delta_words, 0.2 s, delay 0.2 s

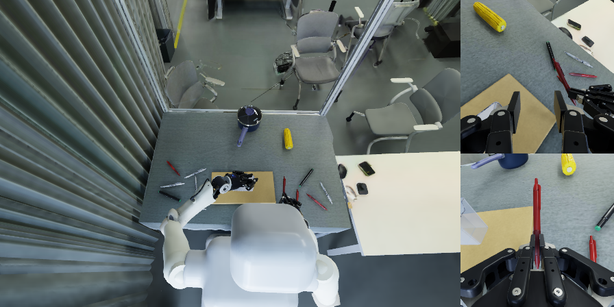R 278 1162 352, -14 50 85, 98 19 6, 9. L 99 1024 404, 77 53 36, 58 -34 -74, 38. Camera 1259, -1 88 47, 100 2 0

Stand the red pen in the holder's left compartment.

R left 26 up 10 near 16 tipaway 11 ccw 13 tipleft 1 close 9 L right 34 up 2 near 13 tipnear 3 tipright 3 open 1
